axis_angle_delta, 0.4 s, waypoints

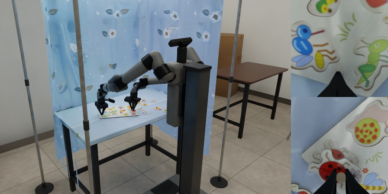R 425 50 43, -6 16 -99, 93 37 0, 11. L 548 258 19, 2 0 -100, -100 9 -2, 0. Camera -1060 1173 820, 72 -61 -34, -65 -76 0

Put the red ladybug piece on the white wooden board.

right position: -0.2 0.5 -0.9; rotation: -0.02 0.00 -1.00 1.5; gripper: 0.4
left position: -0.4 -0.1 -0.6; rotation: -0.03 0.95 0.32 0.4
